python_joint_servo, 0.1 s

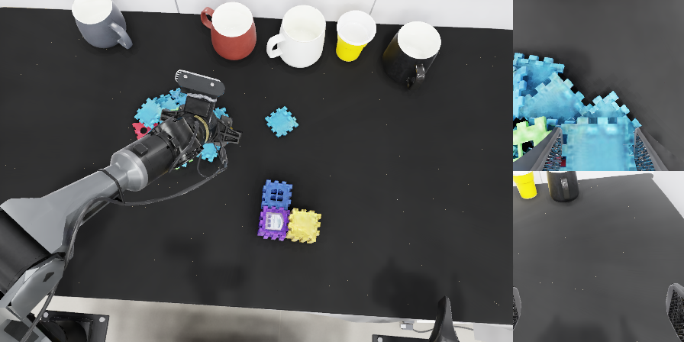R joints -4 -2 -30 -6 64 6, 97 -330 201, 89 -13 -44, -15 -99 -1, 100. L joints -36 111 -73 30 29 -43, 417 85 37, 53 -9 -84, -22 -97 -3, 49. Camera 98 -28 798, 28 2 -96, 8 -100 0
right.servo_j([-0.063, -0.036, -0.526, -0.108, 1.124, 0.113])
right.gripper.move(0.100)
left.servo_j([-0.623, 1.936, -1.277, 0.518, 0.514, -0.753])
left.gripper.move(0.049)

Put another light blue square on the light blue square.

left.servo_j([-0.624, 1.915, -1.321, 0.436, 0.560, -0.633])
left.gripper.move(0.039)
